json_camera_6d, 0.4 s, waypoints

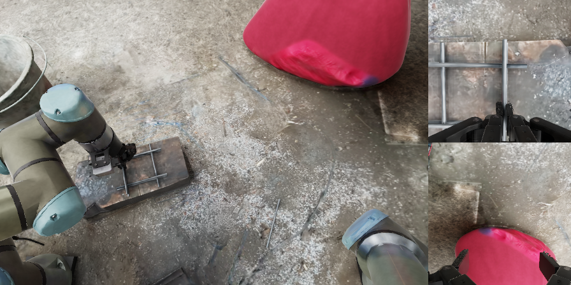R 535 -128 432, -1 -7 100, -100 3 -1, 88. L -276 65 708, -1 45 89, -95 27 -15, 6. Camera 771, 0 -42 -91
{"right": {"position": [0.535, -0.128, 0.432], "rotation": [0.034, 0.997, 0.069, -0.999, 0.035, -0.009], "gripper": 0.088}, "left": {"position": [-0.276, 0.065, 0.708], "rotation": [0.310, 0.849, -0.427, -0.951, 0.272, -0.148], "gripper": 0.006}}

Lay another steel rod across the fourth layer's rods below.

{"right": {"position": [0.535, -0.128, 0.432], "rotation": [0.034, 0.997, 0.069, -0.999, 0.035, -0.009], "gripper": 0.088}, "left": {"position": [-0.278, 0.069, 0.717], "rotation": [0.310, 0.850, -0.426, -0.951, 0.272, -0.149], "gripper": 0.000}}
